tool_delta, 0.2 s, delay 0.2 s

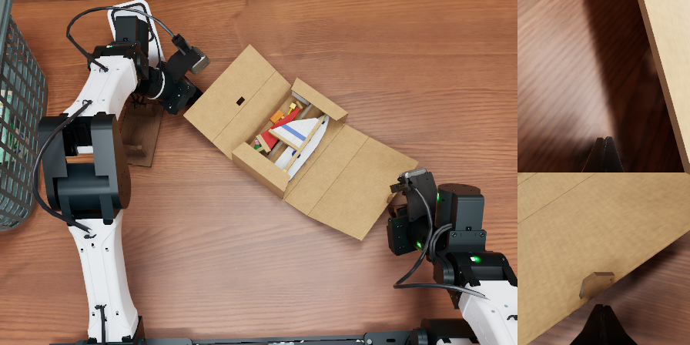R 241 842 213, -25 80 54, 95 10 29, 0. L -127 886 468, 61 77 18, 59 -29 -75, 0. Camera 901, 0 95 32, 100 0 0

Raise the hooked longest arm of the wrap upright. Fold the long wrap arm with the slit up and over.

R496509502495499504500 L522501484503505504500
